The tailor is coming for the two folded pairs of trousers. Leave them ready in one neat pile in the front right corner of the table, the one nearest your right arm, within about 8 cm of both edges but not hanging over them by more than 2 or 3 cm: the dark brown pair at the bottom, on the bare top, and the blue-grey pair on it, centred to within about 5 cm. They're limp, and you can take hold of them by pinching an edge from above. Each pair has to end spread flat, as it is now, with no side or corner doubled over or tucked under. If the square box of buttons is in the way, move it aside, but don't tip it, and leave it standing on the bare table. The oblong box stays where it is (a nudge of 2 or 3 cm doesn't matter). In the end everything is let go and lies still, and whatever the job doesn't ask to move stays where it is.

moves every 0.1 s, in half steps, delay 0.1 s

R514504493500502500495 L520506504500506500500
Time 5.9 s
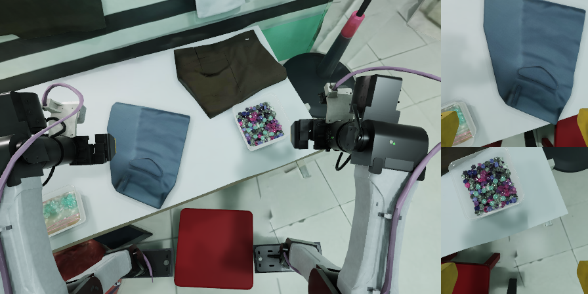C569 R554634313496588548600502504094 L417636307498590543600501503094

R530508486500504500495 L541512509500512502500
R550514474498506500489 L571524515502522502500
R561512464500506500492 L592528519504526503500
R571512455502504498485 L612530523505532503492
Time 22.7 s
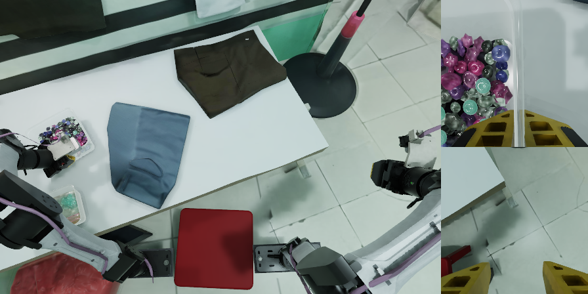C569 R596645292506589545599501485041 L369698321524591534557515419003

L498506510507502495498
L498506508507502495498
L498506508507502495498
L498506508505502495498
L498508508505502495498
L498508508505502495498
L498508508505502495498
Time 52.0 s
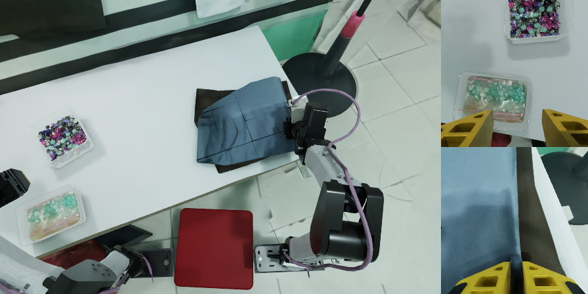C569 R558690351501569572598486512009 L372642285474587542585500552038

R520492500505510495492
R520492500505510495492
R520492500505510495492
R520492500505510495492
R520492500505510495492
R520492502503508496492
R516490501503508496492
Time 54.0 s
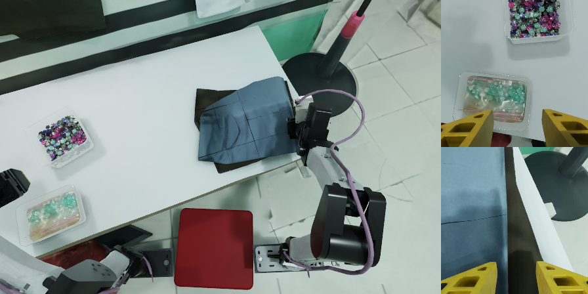C569 R562686350508568573598482505035 L372642285474587542585500552038

R504406460494498507500
R516414432488500510500
R522424413481502512500
R529436390474502515500
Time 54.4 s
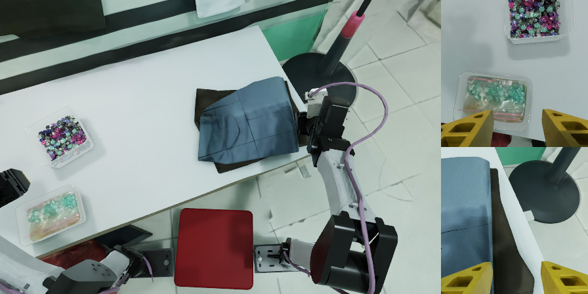C569 R569670344513567573599483498038 L372642285474587542585500552038

R532442376472500519500
R534448364469500520500
R534452358467498522500
R528456357466496524500
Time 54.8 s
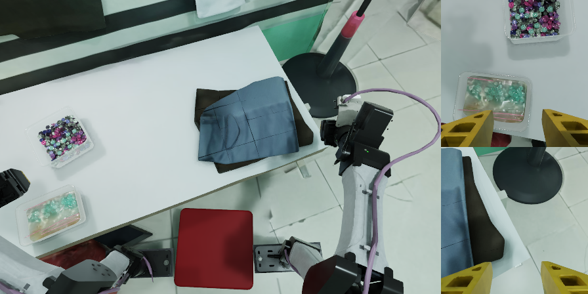C569 R582658326517574565599487489038 L372642285474587542585500552038

R521458357468496526500
R514460364470494526500
R504460370472492527500
R494466392476488528500
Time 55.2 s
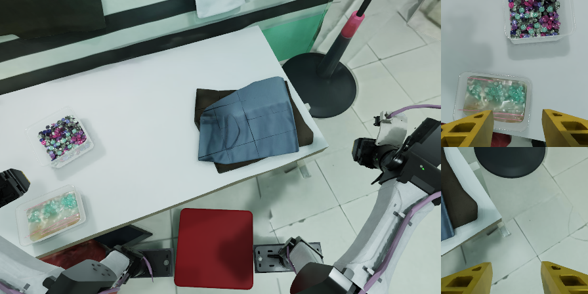C569 R596649305520582554597490480038 L372642285474587542585500552038

R486478411478486528500
R472492437482484527500
R467494452489484524500
R458496475494484521500
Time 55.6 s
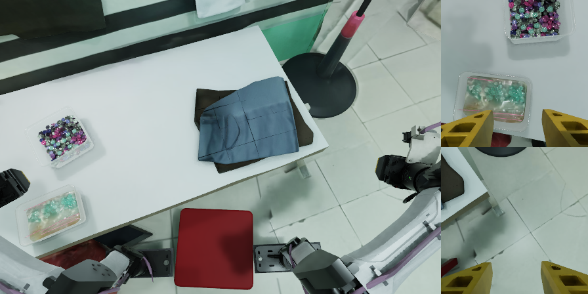C569 R601646293516588545597494479038 L372642285474587542585500552038

R459496490498486518500
R459498500501486516500
R462496504503488515500
R464496505503488515500
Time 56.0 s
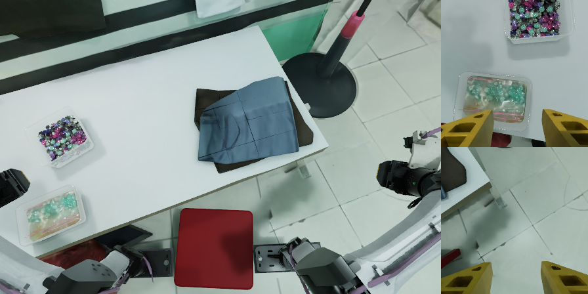C569 R600646291513589544598495480038 L372642285474587542585500552038

R466494505505490513500
R466494505505490513500
R468494506505490513500
R468494506503490513500
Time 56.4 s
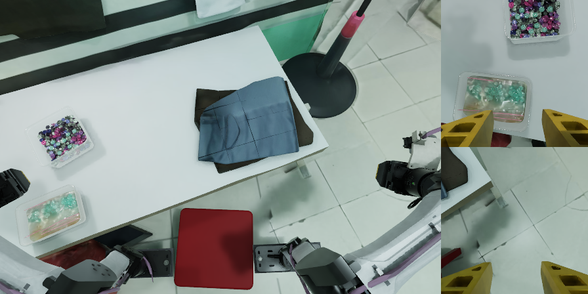C569 R600646291513589544598495481038 L372642285474587542585500552038

R468494506503490513500
R468494506503490513500
R468494506503490513500
R468494506503490513500
R468494506503490513500
R473496505504492511500
R479498504502494509500
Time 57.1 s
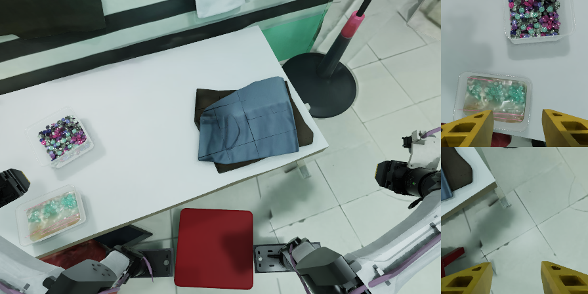C569 R597645291509589545598499483038 L372642285474587542585500552038

R485500501501496506500
R492500500
R494500501
R496500501
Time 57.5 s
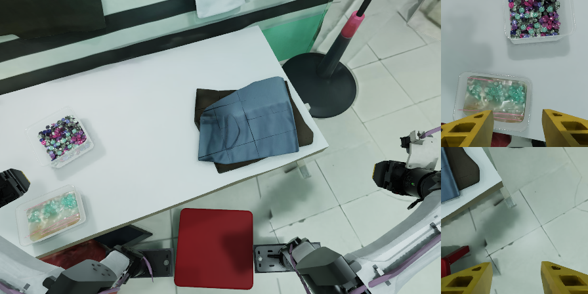C569 R596645291507589545599501484038 L372642285474587542585500552038

R496500501
R496500501
R496500501
R496500501
R496500501
R496500501
R496500501
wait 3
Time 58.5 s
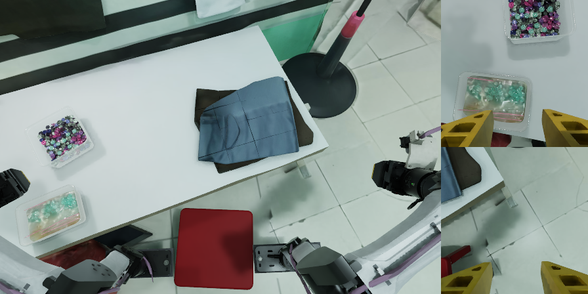C569 R596645292506589545599501484038 L372642285474587542585500552038

hold
hold
hold
hold
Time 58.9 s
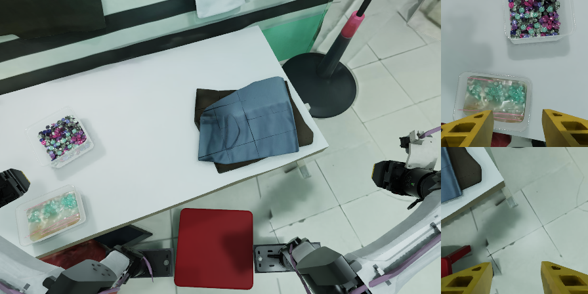C569 R596645292506589545599501484038 L372642285474587542585500552038

hold
hold
hold
hold
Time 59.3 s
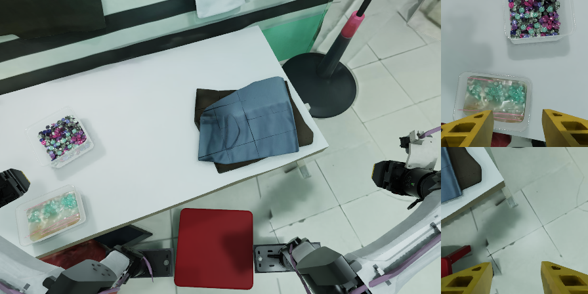C569 R596645292506589545599501484038 L372642285474587542585500552038

done
